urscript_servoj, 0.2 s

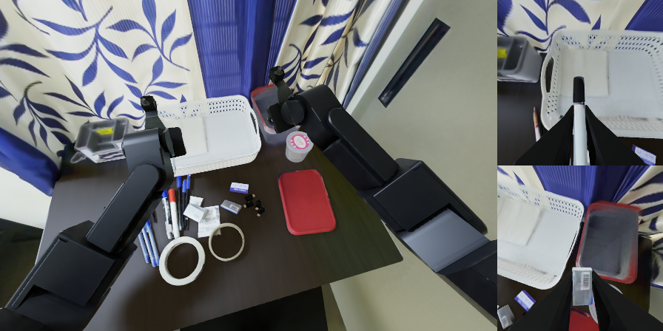R joints -32 16 42 -94 -29 -12 70, 612 -48 138, 52 31 -80, 51 -86 1, 27. L joints 11 -21 -27 109 5 44 -79, 536 237 120, 59 17 -79, 26 -97 -1, 17. Torso joints 63. Base. Camera 220 24 553, 50 0 -86, 0 -100 0
servoj([-0.5559, 0.2796, 0.7320, -1.6440, -0.5107, -0.2119, 1.2270]) # right
rq_move(187) # right
servoj([0.1975, -0.3679, -0.4664, 1.9097, 0.0848, 0.7745, -1.3831]) # left
rq_move(212) # left
set_torso([0.063])
set_base([0.000, 0.000, 0.0000])

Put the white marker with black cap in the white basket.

servoj([-0.5967, 0.2704, 0.7102, -1.5612, -0.5101, -0.2313, 1.2165]) # right
rq_move(216) # right
servoj([0.2557, -0.3535, -0.4664, 1.8478, 0.1147, 0.7466, -1.3694]) # left
rq_move(253) # left
set_base([0.000, 0.000, -0.0004])
